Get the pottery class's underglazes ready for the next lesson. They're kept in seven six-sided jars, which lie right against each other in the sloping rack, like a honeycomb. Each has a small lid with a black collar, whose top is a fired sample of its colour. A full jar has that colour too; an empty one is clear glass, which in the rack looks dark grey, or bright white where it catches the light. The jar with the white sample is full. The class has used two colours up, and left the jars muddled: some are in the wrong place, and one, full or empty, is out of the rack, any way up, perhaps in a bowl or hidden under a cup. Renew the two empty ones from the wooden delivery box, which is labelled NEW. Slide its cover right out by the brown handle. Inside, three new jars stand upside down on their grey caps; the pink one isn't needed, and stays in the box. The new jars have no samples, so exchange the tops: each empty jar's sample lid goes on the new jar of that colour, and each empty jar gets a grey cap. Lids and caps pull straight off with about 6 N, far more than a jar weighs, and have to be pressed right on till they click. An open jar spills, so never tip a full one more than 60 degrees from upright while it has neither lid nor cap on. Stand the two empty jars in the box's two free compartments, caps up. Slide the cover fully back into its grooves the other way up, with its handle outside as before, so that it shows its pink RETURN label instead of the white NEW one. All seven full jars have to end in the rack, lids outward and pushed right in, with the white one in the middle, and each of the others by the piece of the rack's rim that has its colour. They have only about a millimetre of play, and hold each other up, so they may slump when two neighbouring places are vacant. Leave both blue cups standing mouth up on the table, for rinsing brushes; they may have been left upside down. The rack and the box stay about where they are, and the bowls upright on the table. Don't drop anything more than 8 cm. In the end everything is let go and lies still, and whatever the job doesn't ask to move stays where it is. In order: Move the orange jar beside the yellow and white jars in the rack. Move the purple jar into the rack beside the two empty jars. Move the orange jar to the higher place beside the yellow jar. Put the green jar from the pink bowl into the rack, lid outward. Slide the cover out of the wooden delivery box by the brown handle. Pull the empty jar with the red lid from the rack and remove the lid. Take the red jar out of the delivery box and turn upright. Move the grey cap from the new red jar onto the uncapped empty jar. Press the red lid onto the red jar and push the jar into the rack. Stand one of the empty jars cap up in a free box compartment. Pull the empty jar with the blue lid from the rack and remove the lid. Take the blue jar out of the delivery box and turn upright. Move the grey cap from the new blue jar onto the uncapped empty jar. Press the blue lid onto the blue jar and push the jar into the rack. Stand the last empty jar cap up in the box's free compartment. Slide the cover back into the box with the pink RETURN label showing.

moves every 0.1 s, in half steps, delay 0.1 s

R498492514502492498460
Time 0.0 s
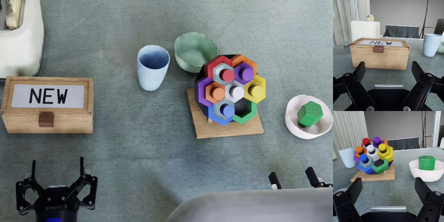C557 R590692345476504597597510524089e605655237 L469692343489501599401504489089e482657232

R497484528504482496460
R502474540507474491460
R505468547507468487475
R501462548508468483487e578498557
R497462546510468481495e576494559
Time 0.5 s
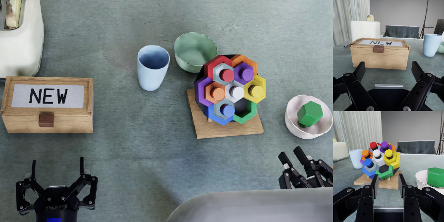C557 R589687353457503590590503543036e615656245 L469692343489501599401504489089e482657232

R486462541511468477500
R480464540509472475500
R468464537509474475500
R460466534509474473500e546486559
R450470533509476471500e540486561
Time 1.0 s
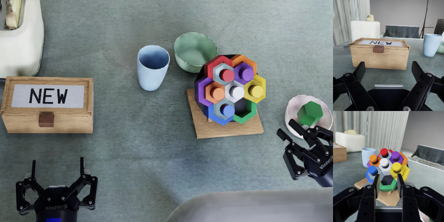C557 R584679362437508577575481563033e628655259 L469692343489501599401504489089e482657232

R442474532509478469500
R434478531509484469500
R433480529509486471500
R450486519506490483500e505494543
R448492519506492483500e501494544
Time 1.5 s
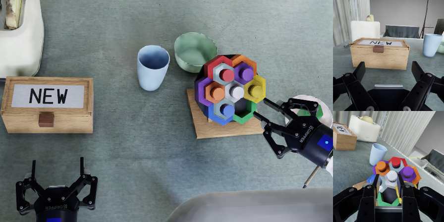C557 R570674370430521568557459572033e631654272 L469692343489501599401504489089e482657232

R444500520507492475500
R442494520506492479500
R452500519506494485500
R460506516505496487500
R468508513503498488500
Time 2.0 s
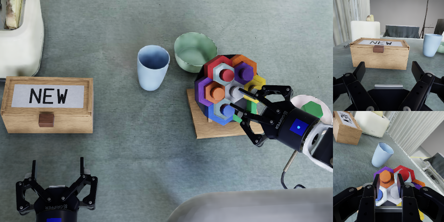C557 R558675374431531565544447572033e628654282 L469692343489501599401504489089e482657232

R475506511501498490500e495496526
R479506510501498492500e499494524
R487504507503500494500
R493506505
R493508505
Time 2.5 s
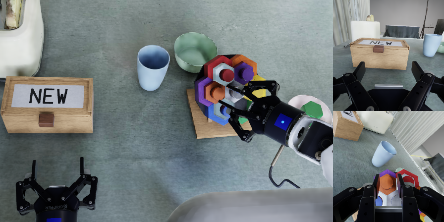C557 R553677377433535565540442571033e625653287 L469692343489501599401504489089e482657232

R495508506
R495506506500498498500
R495508506
R495506506
R496504504
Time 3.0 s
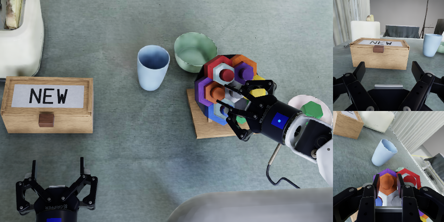C557 R552678379433535565539442572033e624653288 L469692343489501599401504489089e482657232

hold
hold
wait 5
R497510506
R497518512
R497514510
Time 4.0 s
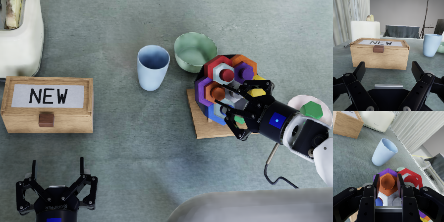C557 R552680380433535565539442572033e624653289 L469692343489501599401504489089e482657232

R497510508
R497510508
R497508508
R499506508
R499506506
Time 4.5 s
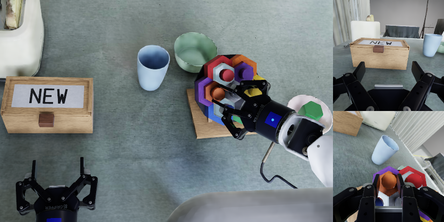C557 R551683382433535565539442572033e622653291 L469692343489501599401504489089e482657232

R499508506
R499508506
R499506506
R500502504500500500467
R498500502500500500467
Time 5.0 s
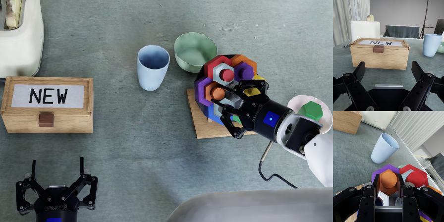C557 R551684383433535565539442572030e621653292 L469692343489501599401504489089e482657232

R500500500500500500474
R500500500500500500474
R500500500500500500474
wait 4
R501486488
R505472474
R508464467
R508464467
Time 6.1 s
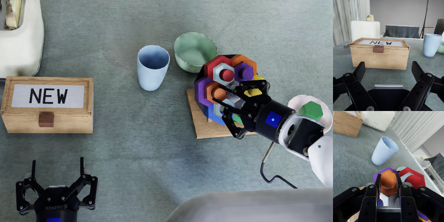C557 R551681380433535565539442572027e623653290 L469692343489501599401504489089e482657232

R510458461
R513452457
R533464455
R553480457
R552494467
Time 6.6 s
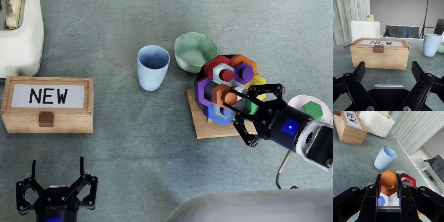C557 R555671370432535565539442572027e630653282 L469692343489501599401504489089e482657232

R552510480e549476477
R558522486e548474481
R559530490
R541520494
R525520507
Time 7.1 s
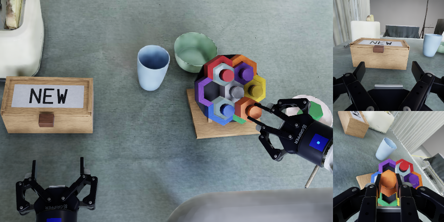C557 R567674365432535565539442572027e640648276 L469692343489501599401504489089e482657232

R517522514
R512520515
R507516511
R503510508
R501508508
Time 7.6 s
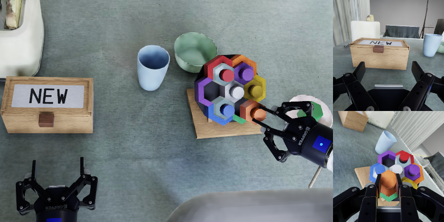C557 R571679368433535565539442572027e640648277 L469692343489501599401504489089e482657232

R499506508
R499506508
R497506508
R497506508
R497504508
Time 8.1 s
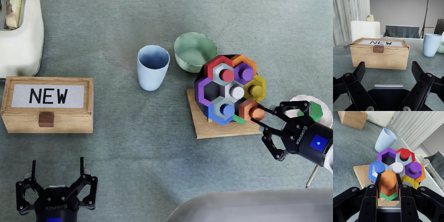C557 R571681370433536565539442572027e639648278 L469692343489501599401504489089e482657232

R499502506
hold
hold
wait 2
R498502502502496504490
R498504504503492506490
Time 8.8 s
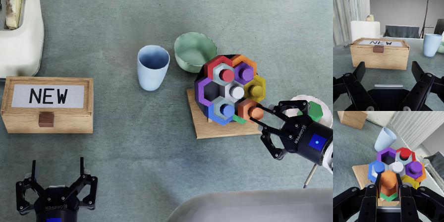C557 R571682371432535565539442572027e639648279 L469692343489501599401504489089e482657232

R499508508504496504490
R501508508
R499508506
R499506506
R497504508
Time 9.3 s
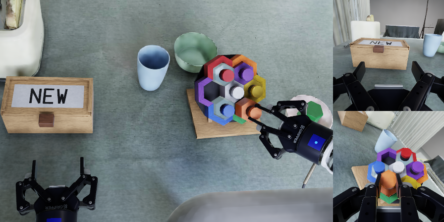C557 R571684372429532563538442572027e638649281 L469692343489501599401504489089e482657232

R497504510
R497502508
R497502506
R497504508
R497506508
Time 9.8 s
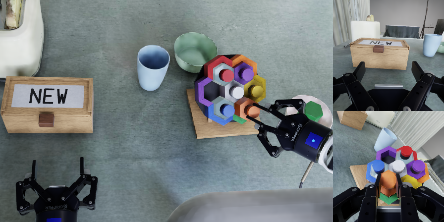C557 R570685374430532563538442572027e636649282 L469692343489501599401504489089e482657232

R497504508
R497504508
R497504508
R497502506
R497502506
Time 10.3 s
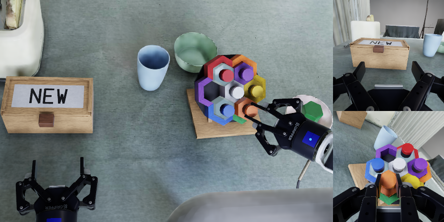C557 R570687375430532563538442572027e635650284 L469692343489501599401504489089e482657232

R499504506
R499506506
R499506506
R497506508
R497506508
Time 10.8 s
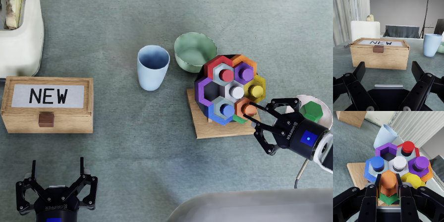C557 R569688377429532563538442572027e634650285 L469692343489501599401504489089e482657232

R499506508
R499506506
R499506506
R499506506
R499504506
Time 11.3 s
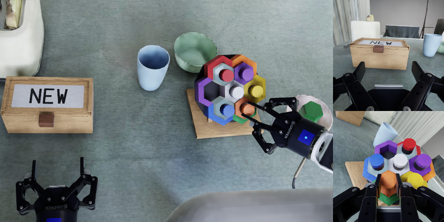C557 R569690378429532563538442572027e632650287 L469692343489501599401504489089e482657232

R500504504
R500502504
hold
hold
hold
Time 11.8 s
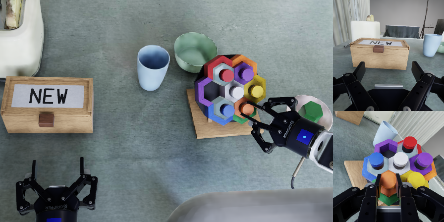C557 R569691379429532563538442572027e632650288 L469692343489501599401504489089e482657232

hold
R500500500500500500514
R500500500500500500506
hold
hold
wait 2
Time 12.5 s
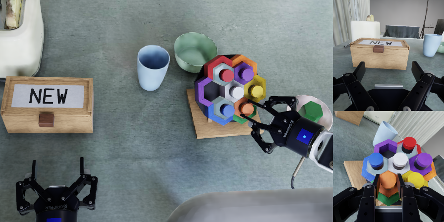C557 R569691379429532563538442572033e632650287 L469692343489501599401504489089e482657232

hold
R503486486
R505470472
R509454471
R509446475498500498500
R505432513498502496500
R499424548499504494500
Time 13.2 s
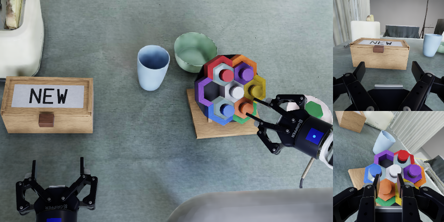C557 R569681374430533563538443572033e637649283 L469692343489501599401504489089e482657232

R494440558
R493470546502502498500
R495490532
R493492523e503486528
R496494520498502500500e507484527
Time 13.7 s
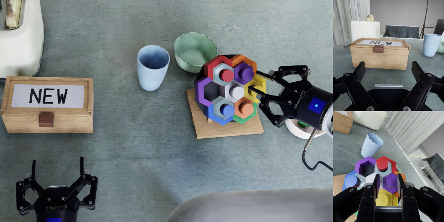C557 R568671385432534565539442572033e635647291 L469692343489501599401504489089e482657232

R502498516
R501502510
R501506508
R499508508
R499508508
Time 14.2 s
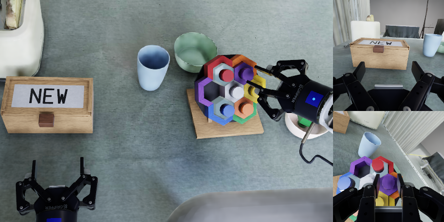C557 R568671388433535565539442572033e636645295 L469692343489501599401504489089e482657232

R497508506
R497506506e505492511
R498504504e507492509
R504502502
hold
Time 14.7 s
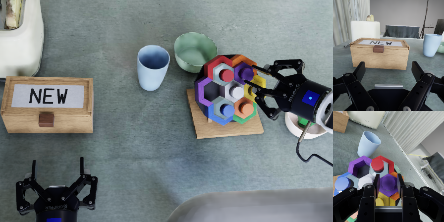C557 R567672389433535565539442572033e635644297 L469692343489501599401504489089e482657232

hold
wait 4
R499508506
R497516512
R495516513
R493510509500500498500
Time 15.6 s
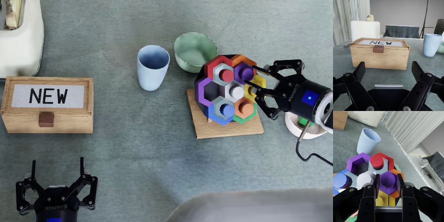C557 R568675391433536565539442572033e635644298 L469692343489501599401504489089e482657232

R495508508
R495508508
R495508508
R495506508
R495506506
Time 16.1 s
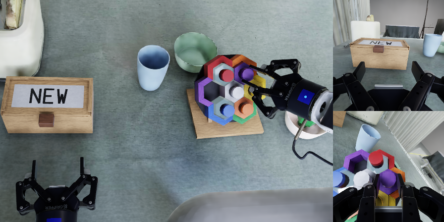C557 R567677393433536565538442572033e633644300 L469692343489501599401504489089e482657232

R495506506
R496504502500500500467
R496500500500500502467
R496500500500500502473
R496500500500500500474
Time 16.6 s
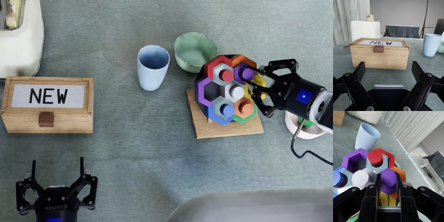C557 R567678394433536565539442572027e632644300 L469692343489501599401504489089e482657232

R496500500500500500474
hold
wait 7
R499488490
R502478480
R505468470
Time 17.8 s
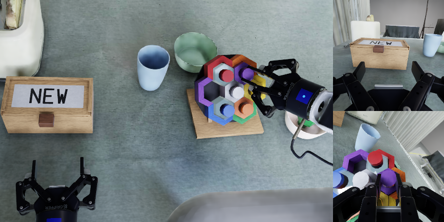C557 R567676393434536565539442571027e633644299 L469692343489501599401504489089e482657232

R506464466
R506458460
R509454457
R493462449
R478470441
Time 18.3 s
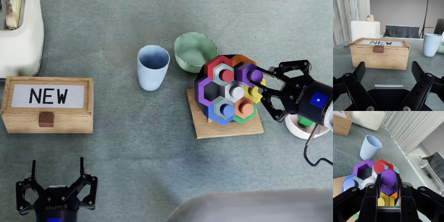C557 R568666383433536565539442572027e639644293 L469692343489501599401504489089e482657232

R477480451
R468502464
R455520471
R445526468
R462516478
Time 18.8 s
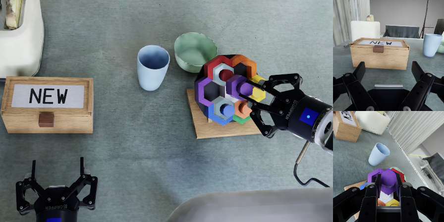C557 R558667372434536565538441571027e638647287 L469692343489501599401504489089e482657232

R475518493
R479522506
R481522508
R485516506
R489512505
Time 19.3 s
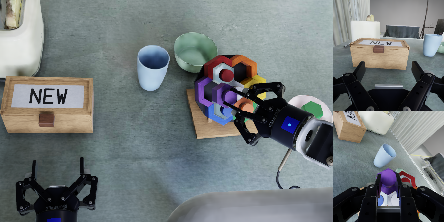C557 R554672372434536565538442572027e633649287 L469692343489501599401504489089e482657232

R493508507
R495506510
R497506508
R497506508
R497506508
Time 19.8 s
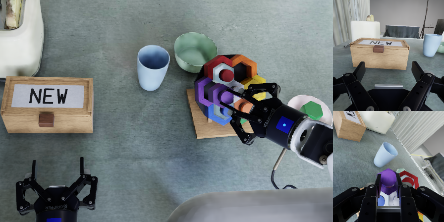C557 R553674374433536565538442572027e632650288 L469692343489501599401504489089e482657232

R495504508
R495502506
hold
hold
hold
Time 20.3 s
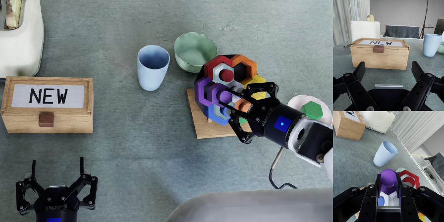C557 R552675375433536565539442572027e631650289 L469692343489501599401504489089e482657232

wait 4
R500502502504496502490
R502506504506494505490
R503510506
R503510506
R501508506
R499506506
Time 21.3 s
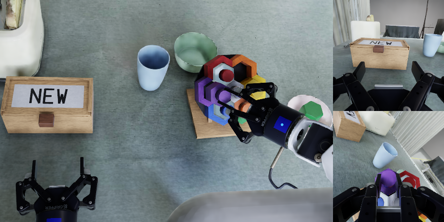C557 R552677376431533564538441571027e630650290 L469692343489501599401504489089e482657232

R501506506
R503506506
R504506504
R501504506
R499506508
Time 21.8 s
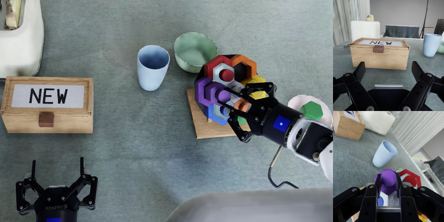C557 R552678378431533564538441571027e630650291 L469692343489501599401504489089e482657232

R499508508
R499508506
R499508506
R499508508
R499506506
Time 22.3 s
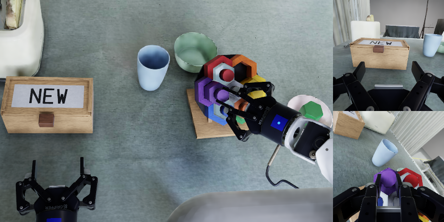C557 R552680379431533564538441571027e628650292 L469692343489501599401504489089e482657232

R500504504
R499506506
R499508508
R499506506
R499506506
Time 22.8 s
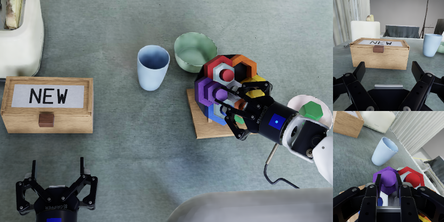C557 R552682381431533564538441571027e627650293 L469692343489501599401504489089e482657232

R499508506
R499508508
R499506506
R499506506
R499508506
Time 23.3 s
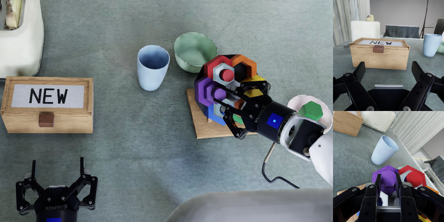C557 R552683382431533564538441571027e626650294 L469692343489501599401504489089e482657232

R500506504
R500504504
R500504504
hold
hold
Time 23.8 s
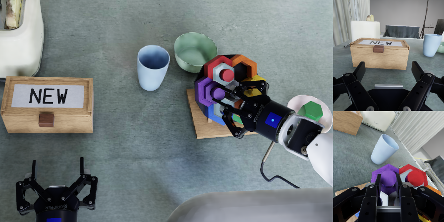C557 R551684383431533564538441571027e625650295 L469692343489501599401504489089e482657232

hold
hold
R500500500500500500514
R500500500500500500506
hold
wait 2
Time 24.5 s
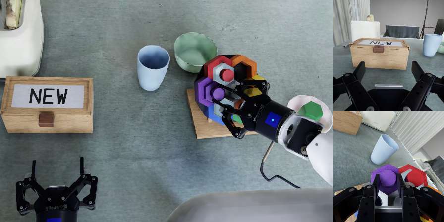C557 R551684383431533564538441571033e625650295 L469692343489501599401504489089e482657232

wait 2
R504486484
R505470472
R520466462
R531466457
R552490463498502498500
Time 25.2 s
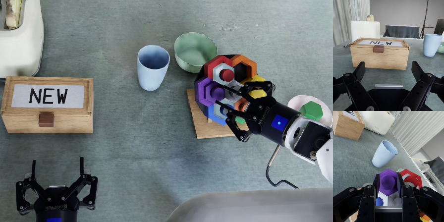C557 R553678377431533564538441571033e630650291 L469692343489501599401504489089e482657232

R565508473
R565516479496504498500
R539510488
R528514497
R528518503
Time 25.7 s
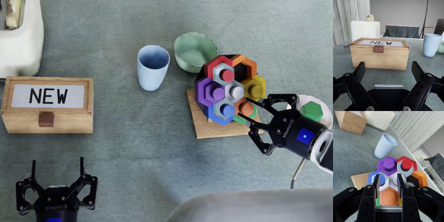C557 R564679372432534565539442572033e639647284 L469692343489501599401504489089e482657232

R532522505
R526516505498502498500
R522512504
R516508502
R510510503
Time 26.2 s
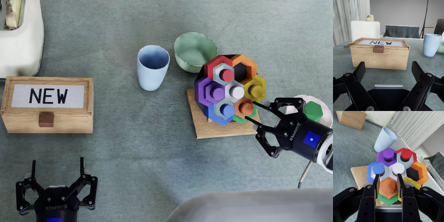C557 R569683372432535565539442572033e640646284 L469692343489501599401504489089e482657232

R505510507
R501508508
R497506508
R499506508
R499506506
